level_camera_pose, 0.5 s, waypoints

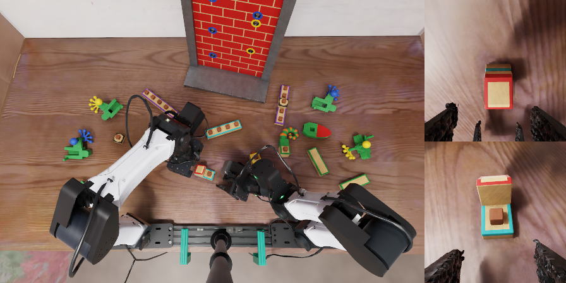R 26 834 176, -79 54 29, 35 1 94, 54. L -72 780 207, 16 99 -6, 37 0 93, 54. Camera 873, -1 94 34, 100 1 0
R507709294421554529535501594054 L482695302516599494537500593054

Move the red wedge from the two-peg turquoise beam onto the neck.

R505708295421553530536501593053 L484698302518598493536500593053
